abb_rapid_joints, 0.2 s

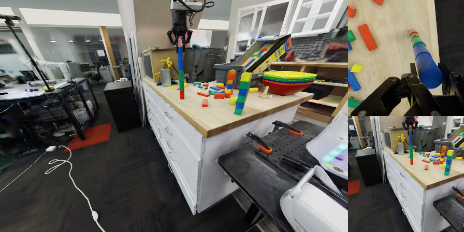R joints 6 20 15 -84 -5 104 30, 631 206 283, 0 -1 -100, 17 99 -1, 35. Camera -9 538 250, 82 -34 -47, -41 -91 -6
MoveAbsJ [5.6,19.9,15.2,-83.8,-5.0,103.5,29.7], vmax, fine, tool0;
g_MoveTo 35.4;

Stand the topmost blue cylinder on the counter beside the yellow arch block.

MoveAbsJ [5.6,20.4,15.3,-82.7,-4.4,103.0,29.6], vmax, fine, tool0;
g_MoveTo 0.0;
